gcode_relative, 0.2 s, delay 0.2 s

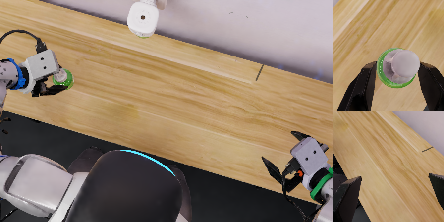R 270 -202 172, 30 75 -59, 93 -38 -2, 80. L 193 302 102, 45 -43 -78, -68 -73 1, 46. Camera 81 -33 1091, 16 8 -98, 47 -88 0

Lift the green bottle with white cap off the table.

T1 G91 G1 X-0.1 Y-0.5 Z-0.4
T2 G91 G1 X2.3 Y-26.0 Z9.0 A-0.3 B-0.3 C-5.2 S0.5
